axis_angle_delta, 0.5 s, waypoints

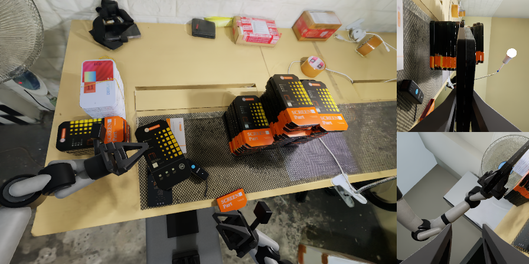R 181 -70 114, 50 75 44, 66 0 -75, 31. L 391 113 139, 36 -93 -7, 2 -6 100, 14. Camera 264 40 583, 34 -17 -93, -12 -98 14

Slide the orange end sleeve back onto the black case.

right position: -3.0 -9.1 -6.9; rotation: 0.29 0.69 -0.66 49.4; gripper: 3.2
left position: 4.6 -7.5 1.8; rotation: -0.66 -0.21 0.72 5.4; gripper: 0.0
